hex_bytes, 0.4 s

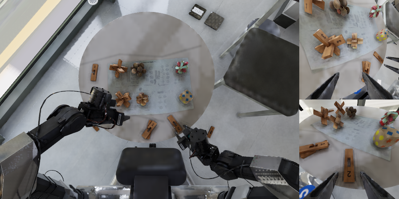R 132 695 -39, -33 82 46, 81 0 59, 46. L -127 632 24, 45 89 4, 87 -42 -24, 49. Camera 1161, -2 99 15, 100 2 0

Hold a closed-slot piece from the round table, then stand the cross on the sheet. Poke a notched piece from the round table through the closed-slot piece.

80080080080080080083D70E9548E994D8CC9EB78F
